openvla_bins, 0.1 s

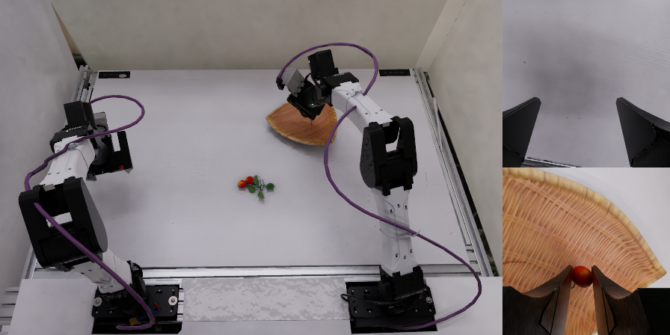R 163 -174 1144, -36 2 93, 49 -84 21, 22. L -379 11 1007, -12 12 99, 96 -22 15, 87. Camera 963, -1 -51 -86

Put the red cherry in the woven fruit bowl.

128 130 131 128 128 128 32 128 128 128 128 128 128 254
